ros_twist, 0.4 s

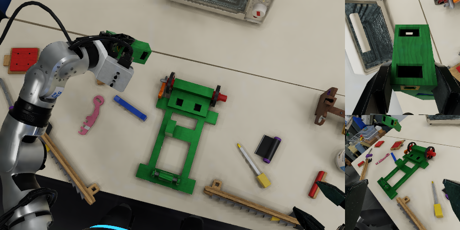R 205 -273 218, 53 81 -25, 68 -58 -46, 81. L 428 124 178, 58 -44 -68, -58 36 -73, 37. Camera 143 -40 808, 25 6 -97, 23 -97 0

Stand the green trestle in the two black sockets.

right_twist: {linear: {x: 0.000, y: 0.000, z: 0.000}, angular: {x: 0.00, y: 0.00, z: 0.00}}
right_gripper: {position: 0.082}
left_twist: {linear: {x: -0.022, y: -0.112, z: -0.005}, angular: {x: -0.55, y: 0.43, z: -0.07}}
left_gripper: {position: 0.000}
